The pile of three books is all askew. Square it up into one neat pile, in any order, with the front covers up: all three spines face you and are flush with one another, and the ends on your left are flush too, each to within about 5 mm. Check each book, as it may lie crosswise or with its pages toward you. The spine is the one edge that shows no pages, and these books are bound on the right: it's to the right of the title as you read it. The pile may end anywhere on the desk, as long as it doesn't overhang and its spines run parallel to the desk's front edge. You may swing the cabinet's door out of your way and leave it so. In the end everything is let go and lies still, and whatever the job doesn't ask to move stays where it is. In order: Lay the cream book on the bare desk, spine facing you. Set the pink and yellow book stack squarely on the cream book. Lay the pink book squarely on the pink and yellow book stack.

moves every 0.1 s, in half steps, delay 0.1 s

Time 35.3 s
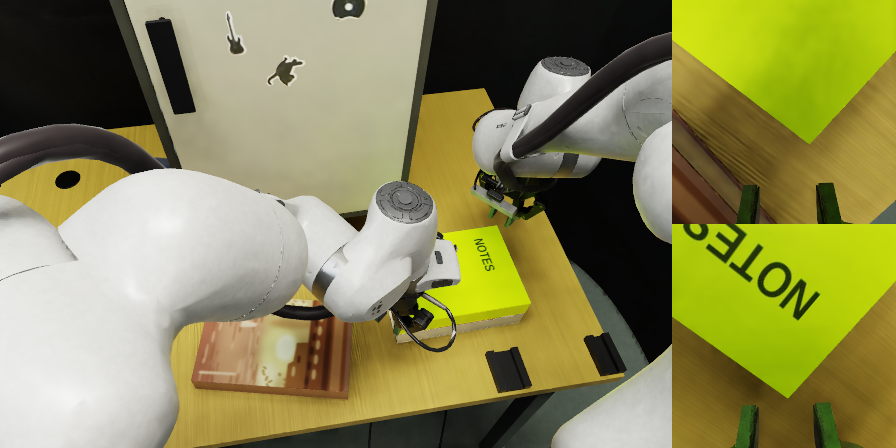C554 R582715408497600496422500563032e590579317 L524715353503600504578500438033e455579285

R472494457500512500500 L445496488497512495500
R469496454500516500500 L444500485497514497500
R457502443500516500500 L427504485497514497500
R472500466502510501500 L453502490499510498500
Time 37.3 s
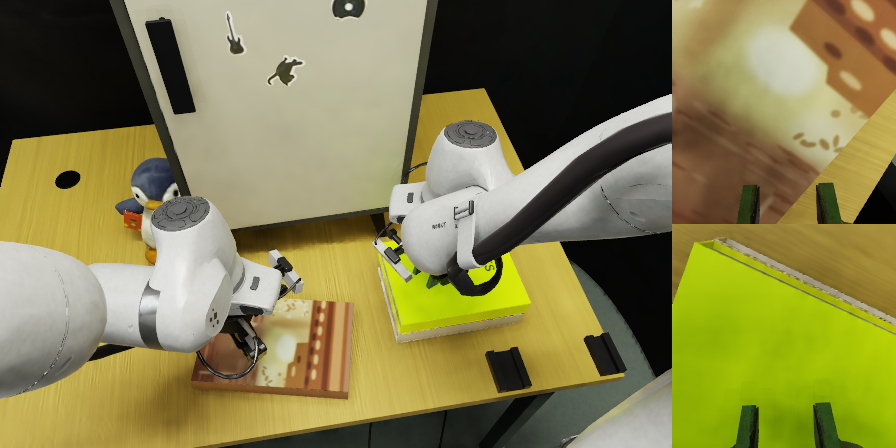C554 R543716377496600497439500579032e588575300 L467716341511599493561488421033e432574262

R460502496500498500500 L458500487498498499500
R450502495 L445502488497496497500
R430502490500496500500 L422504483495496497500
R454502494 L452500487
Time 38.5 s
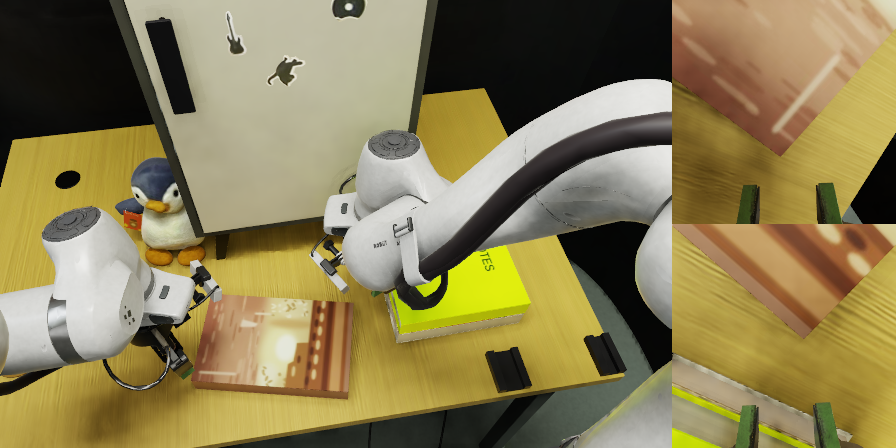C554 R518718373496600497435500576032e579577306 L439717335516598490564481426033e427575253

R485500500 L484500498
R484500498 L484500498
R484502498 L484500498
R488500499 L490500497
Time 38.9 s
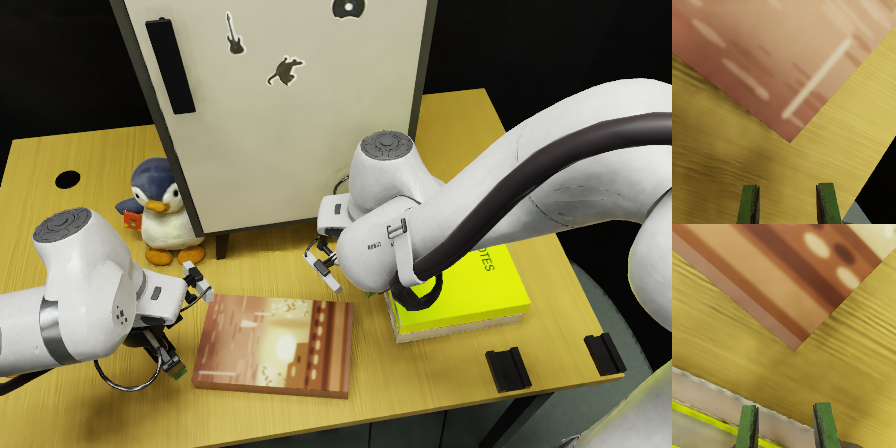C554 R515718373496600497435500576032e578577307 L437718334516598490564482426033e427575253

R496500501 L494500498
hold
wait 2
R500512500500498500500 L501512496498498499500
R498526499 L504526491
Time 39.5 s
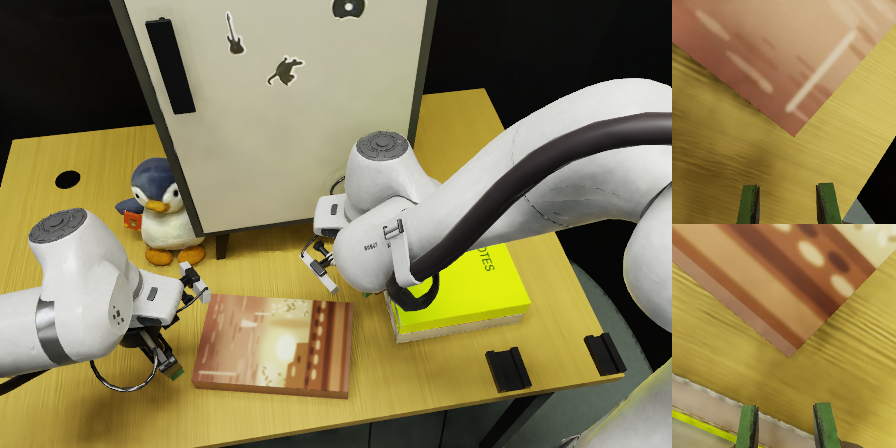C554 R515718373496600497435500576032e577578308 L436718334516598489564481426033e427575254

R496552499 L511552488
R494566498 L517568490
R494548498 L512550493
R490538497 L512540501
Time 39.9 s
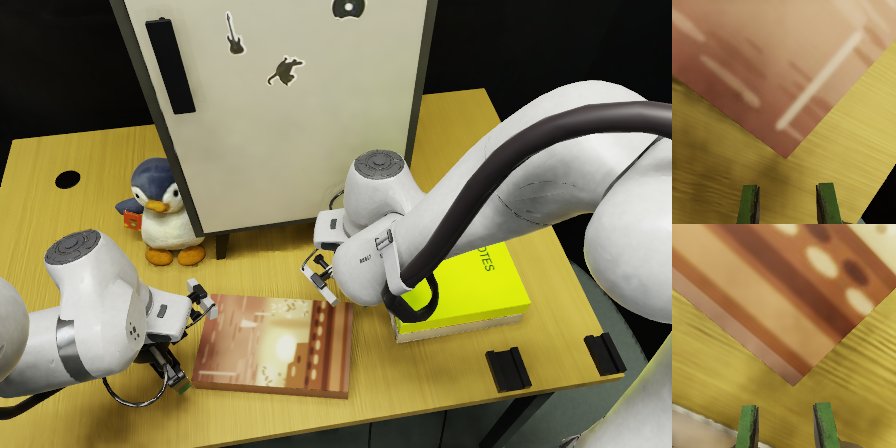C554 R514728372496600496434500575032e572581314 L437728331516598488565481426033e428574264

R486536496 L515538506
R489534495 L511536505
R486522496 L510522509
R486506496 L513504512
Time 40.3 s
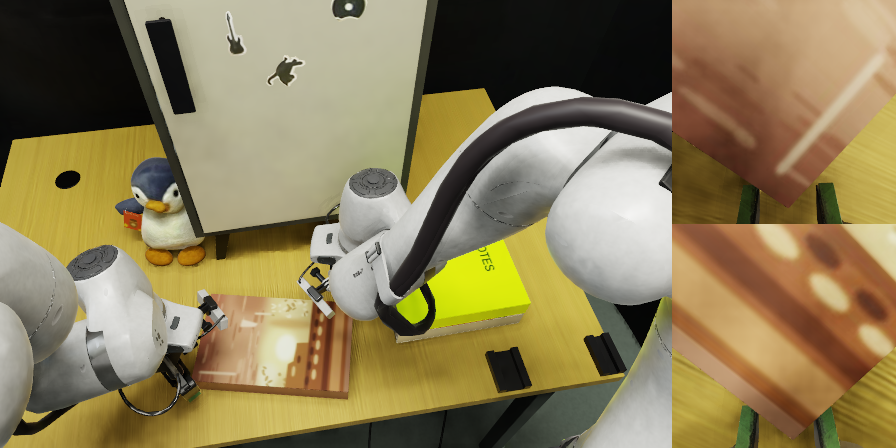C554 R512735372496600497434500575032e568584319 L439735332516598488565481426033e432575276

R486504492 L515504506
R487504493 L513506505
R487500495 L512500509
R487500493 L513500507
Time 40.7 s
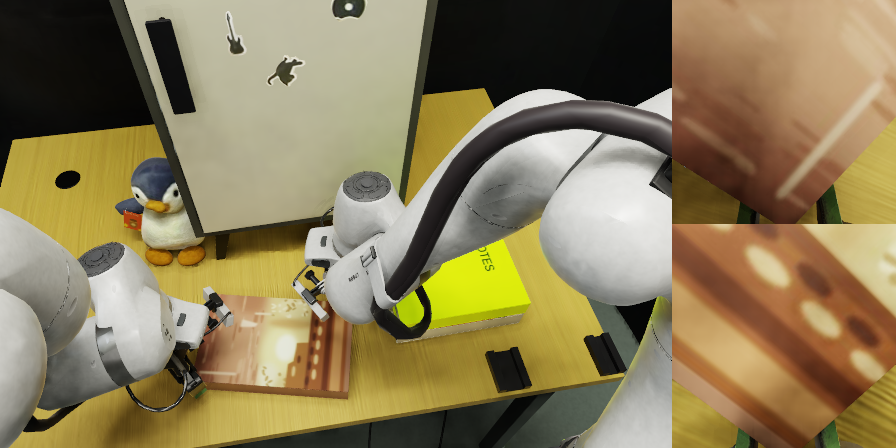C554 R510736371496600497434500575032e567584319 L442735333516598489565481426033e433575278

R486502492 L514500508
R484502492 L516498508
R482500491 L518496509
R480498491 L520494509
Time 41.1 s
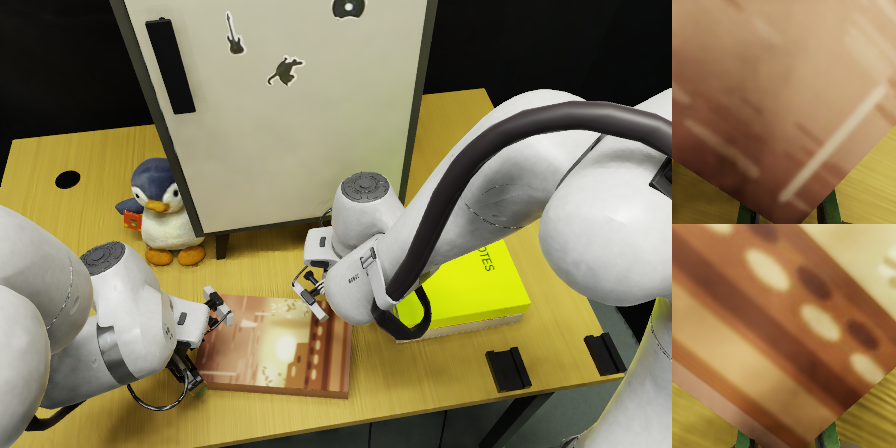C554 R510736371497600497434500575032e567584319 L442735333516598489565481426033e433575278

R480494489 L520488509
R478488488 L522482510
R478478488 L522474510
R476468490 L520466511
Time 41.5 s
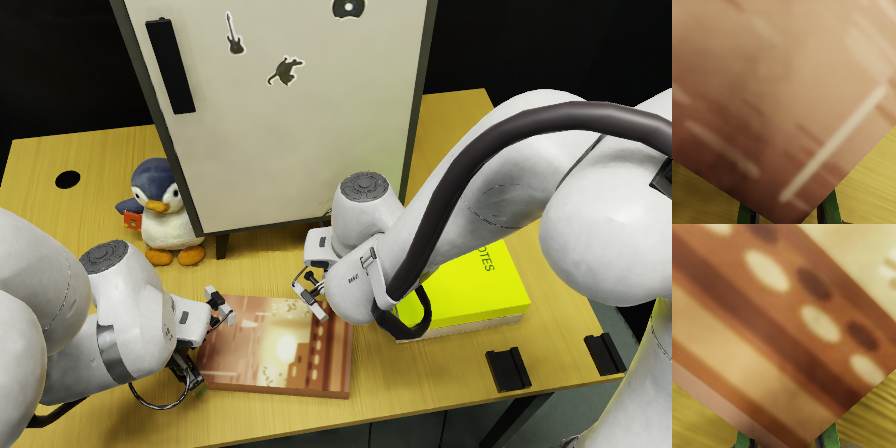C554 R511736370497600496434501575032e567584319 L442734333516598488565481427033e433575277

R474468489 L518470511
R474474489 L518476509
R474486489 L518486509
R474488489 L520490509
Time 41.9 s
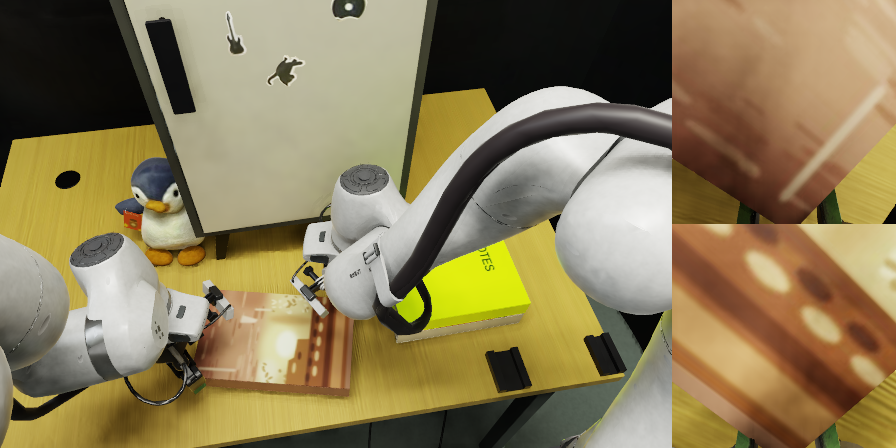C554 R511732370498600496434501575032e569583317 L442731333516598488565480427033e431575271

R474490489 L518490511
R474490489 L518490511
R474490489 L518490511
R473490491 L518490511
R473490491 L518490511
R473490491 L518490511
R473490491 L518492511
R473490491 L520492511
R473490491 L520492511
R473490491 L520492511
R473490491 L518492511
R477484492 L524486512
R479478492499498504500 L527480513
R486464496 L537464516502498499500
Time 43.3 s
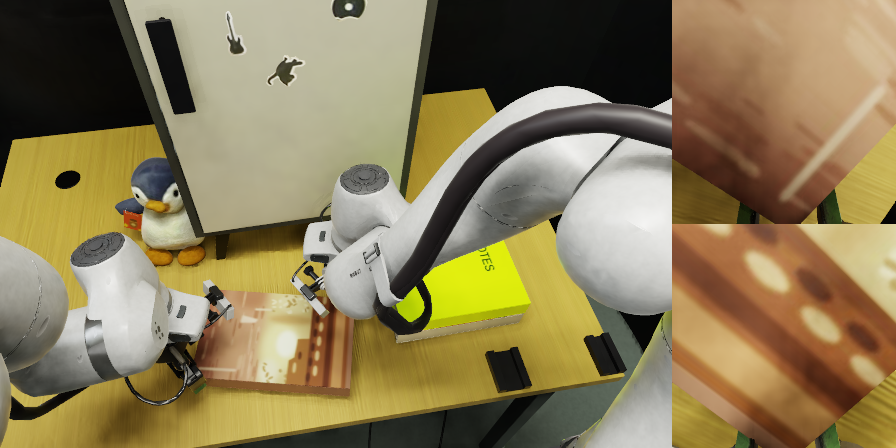C554 R511732371498600496434501575032e569582316 L443730333516598488565480427033e430574270

R490454497 L542452519
R498438499501498504500 L552438522
R504430499 L558430524502498499500
R510428503501496504500 L566428526
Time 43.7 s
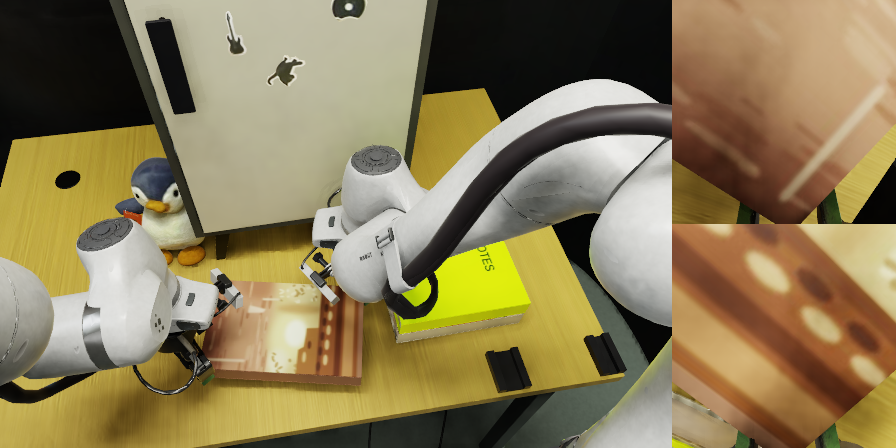C554 R516723373498600496433501574032e575579311 L448722335516598488566480428033e428574262

R512434503 L570430525502496499500
R519448507499496504500 L578444527
R526458511 L586454529503496497500
R533472515499496504500 L593470531503494497500
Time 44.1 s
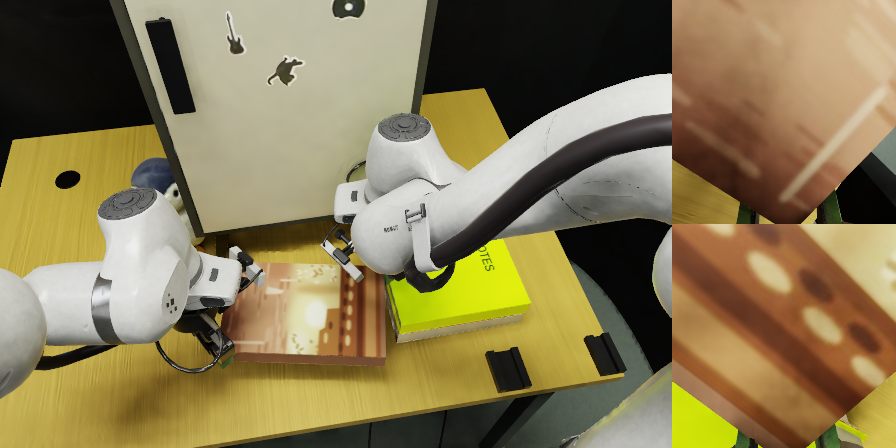C554 R525713377498600497431501572032e582576304 L458711338515598488568481429033e428575254

R533482515499494504500 L595480531503494497500
R514490504 L570488525
R515492506499496504500 L571488529505496495500
R521492508 L579488529505494495500
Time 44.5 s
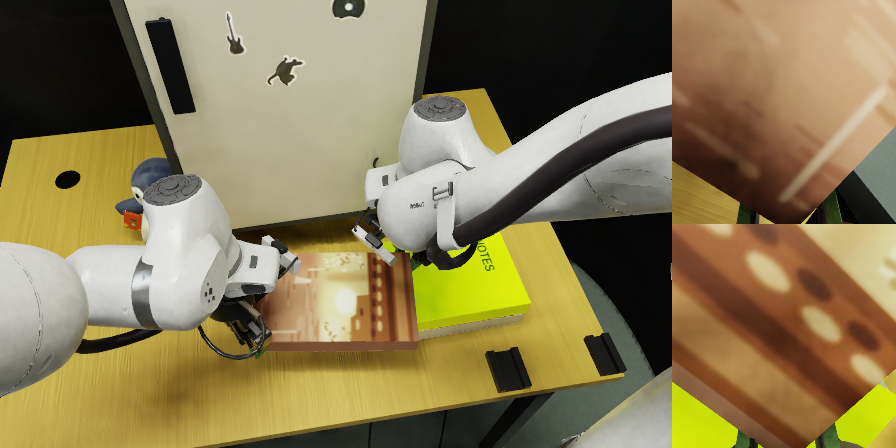C554 R535711382498600496429501570032e586575302 L470710340516598488570480432033e430574259

R523492508499498504500 L579488529505496497500
R523492508499496502500 L579490529
R523492508499494502500 L576488532505496495500
R521492508 L577486529505496495500
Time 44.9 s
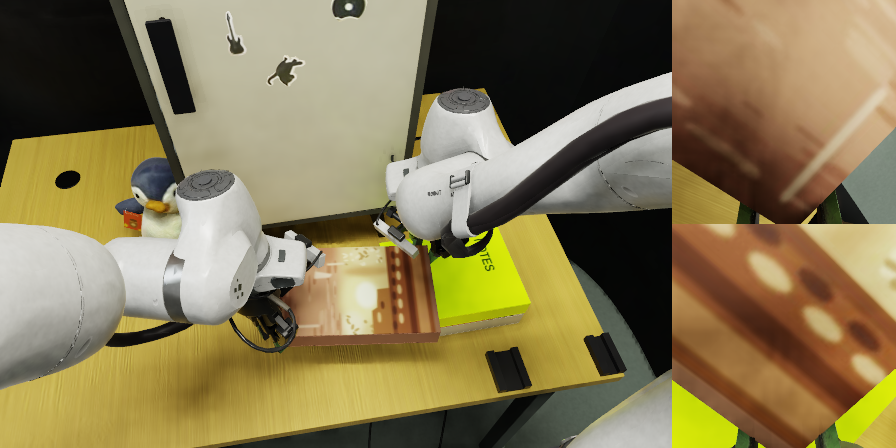C554 R543710386498600497427501569032e587575302 L478710343515598488572481433033e433574263

R525494509499496504500 L581488530505496495500
R523494508499494504500 L579488529503494497500
R521494508 L577486531505496495500
R525494509 L579490531505496497500
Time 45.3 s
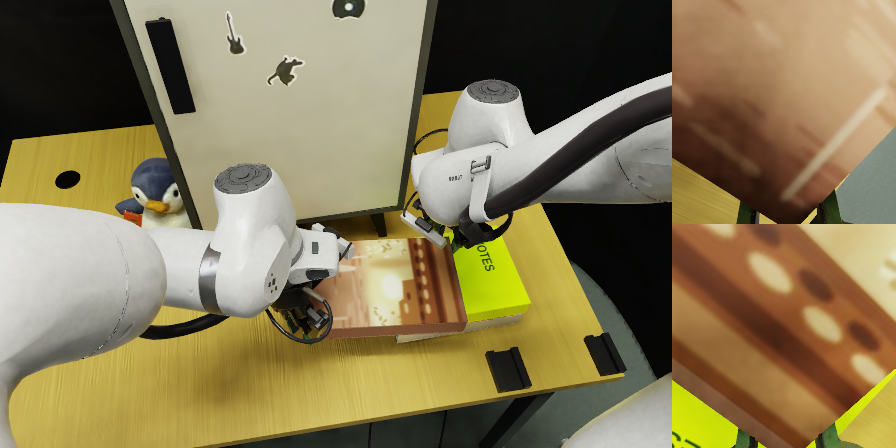C554 R555710391498600497425500566032e589575303 L492709346516598489574481435033e438574269

R524494510498496501500 L579490531503494495500
R523496508498494501500 L577488529503496495500
R524498510497494503500 L579488529505496495500
R524498510497494503500 L577488531505494497500
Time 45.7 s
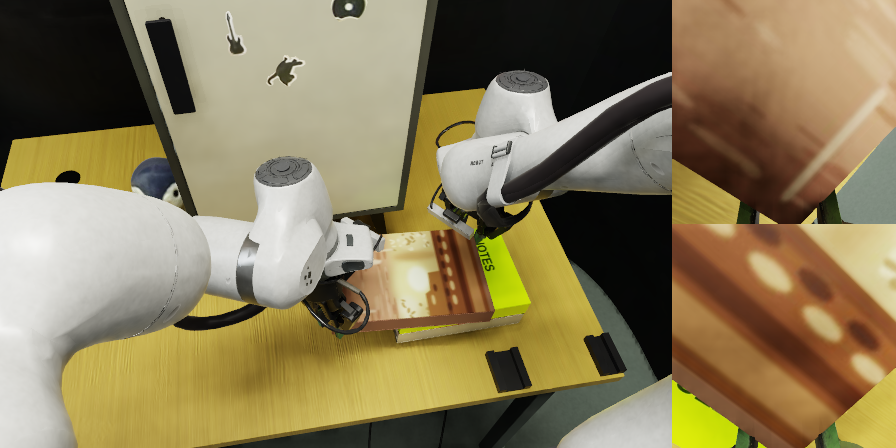C554 R564710395498600497423500564032e591575304 L502710349516598489576481437033e443575275

R523498508 L575486530505496497500
R527500509 L577492531503496497500
R526500513498496501500 L577494531503494495500
R522500510 L575492528505496495500
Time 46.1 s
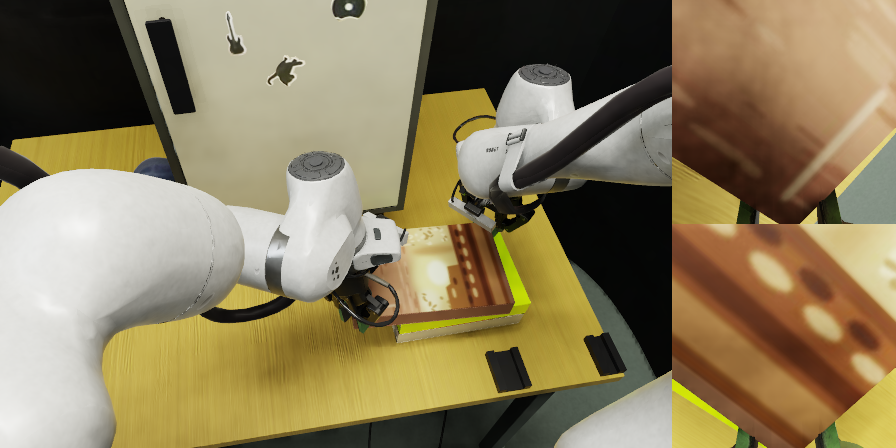C554 R574710400498600497422500562032e591576307 L513710352516598490578481440033e448577279

R521502508497496503500 L572494525505498495500
R511504505497496503500 L558494524505496497500
R516504508497496503500 L565492527505496495500
R508502502 L552494522503498497500
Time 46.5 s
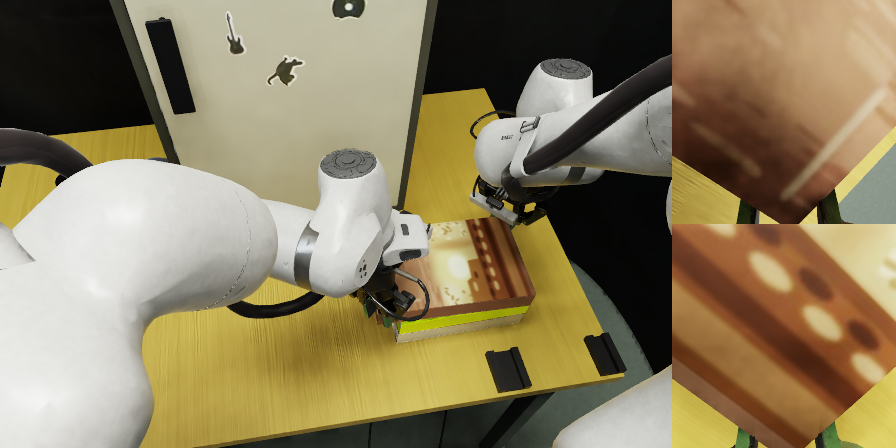C554 R582711403498600497420501560032e592576309 L523710354517598491579481441033e452578284

R496502499 L541496519
R495502497499498504500 L539492518505496497500
R498502499 L542492519505496495500
R495502497 L539494518505498495500
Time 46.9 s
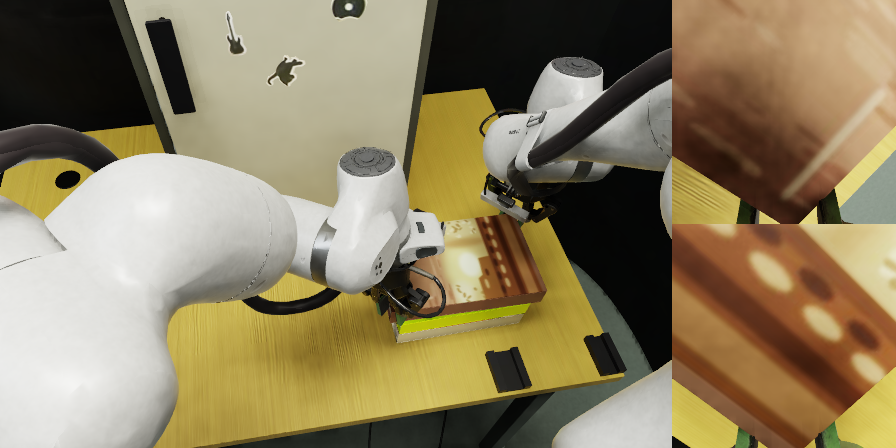C554 R586712405498600497419500559032e592577312 L528711356516598491579481442033e455580287

R491502496 L535494517
R489500495497498503500 L531492516
R489500495 L533492517503498495500
R489500495 L533492517503498497500
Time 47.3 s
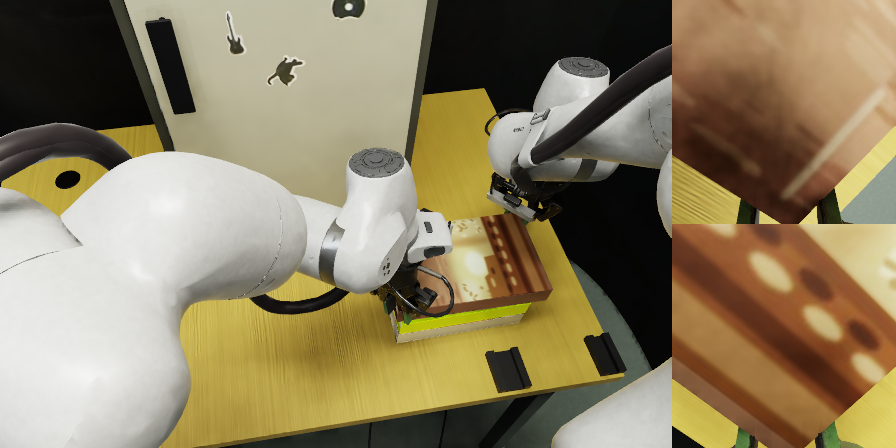C554 R589713407498600497419500559032e592577313 L530712357517598491580481442033e457581288

R491502494 L533492517
R487500493 L529490516503498497500
R480498491 L521490514505498495500
R478498490 L519490513505498495500
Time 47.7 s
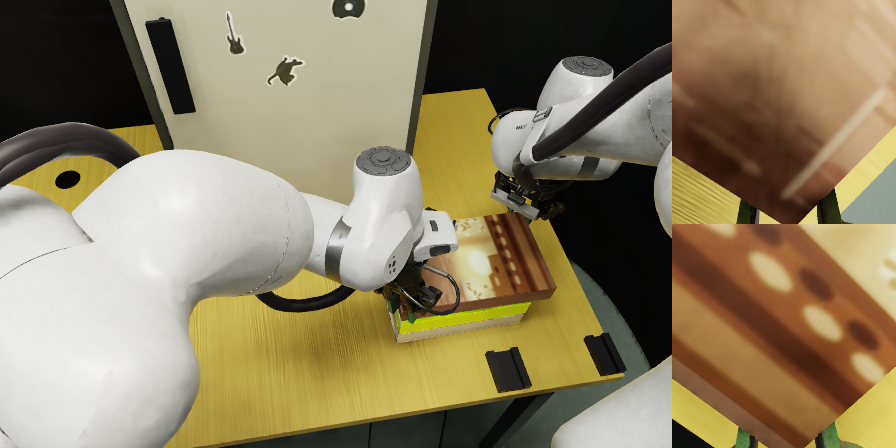C554 R590713407498600497419500559032e592577314 L532712357516598491580481443033e458581289

R478498488 L519490513505498495500
R480498489 L522488512503498495500
R480498489 L522488512503498495500
R480498489 L522488512503498495500
R480498489 L521488514
R480498489 L521488514
R480498489 L521488514
R480498489 L521488514
R480498489 L521488514
R480498489 L521488514
R478498490 L522488512
R477500492 L522490510
R479502494 L523492508
R480504497 L521496506
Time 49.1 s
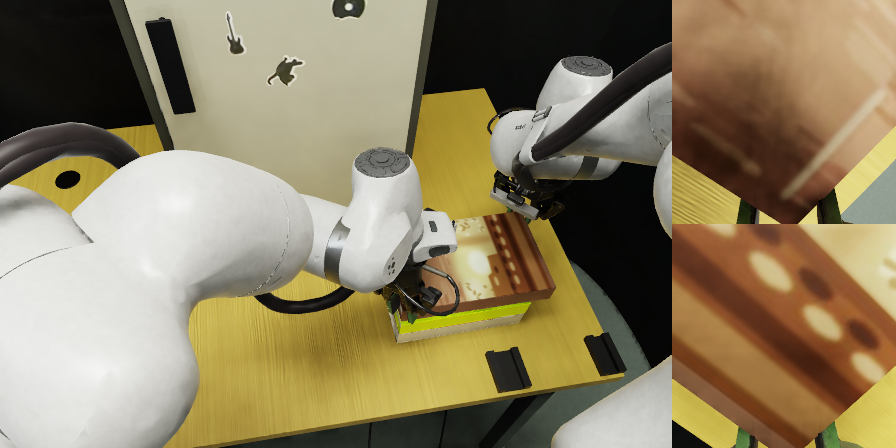C554 R590713407498600497419500559032e592578314 L532713357517598491580481443033e457581289

R484504498 L519498505503500495500
R486504498 L515502504
R490504499 L510502503
R493504502 L508502500
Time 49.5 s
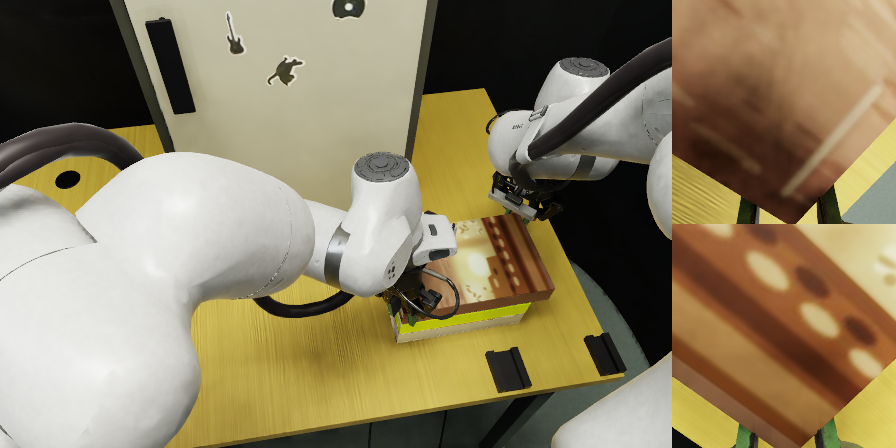C554 R590714408498600496419500559032e591578315 L532714356517598492580481443033e458581289

R500498508 L502500494
R505496514 L494500490
R512476516 L488478484
R515456512 L486456484
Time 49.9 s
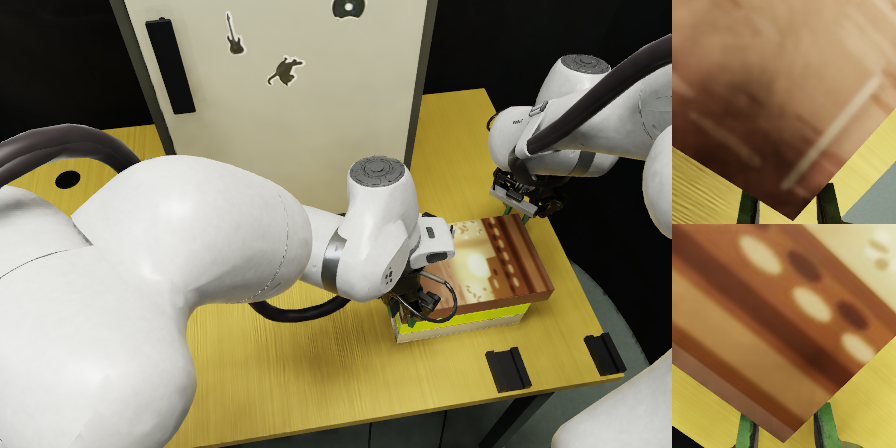C554 R590714410497600496419500559032e591578316 L531713356518598493580481443033e456581287

R513428505500498500505 L487428486
R509414498498498499505 L486420490
R504430491498500499516 L485434496499500502516
R504450491498500499513 L484454500499500502516
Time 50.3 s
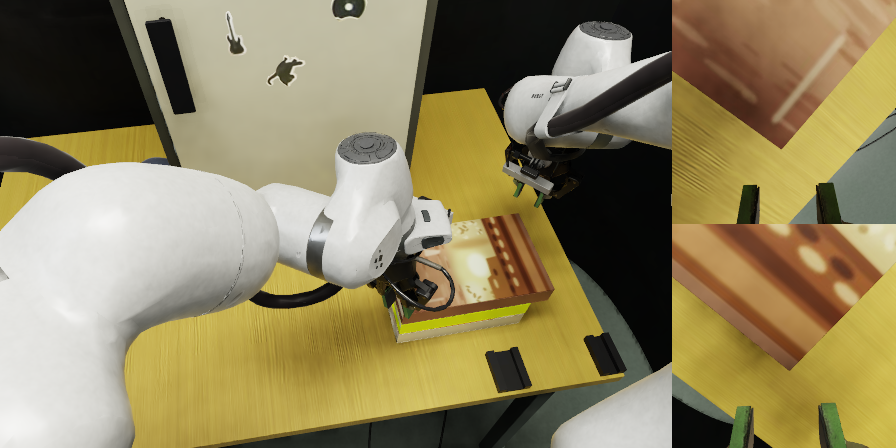C554 R593700411497600496419500558039e594576310 L528699354519598493580480443034e450577280

R502482492500500500516 L489482501499500502519
R502494492500500500506 L494496500500500500510
R500500494499500502505
hold
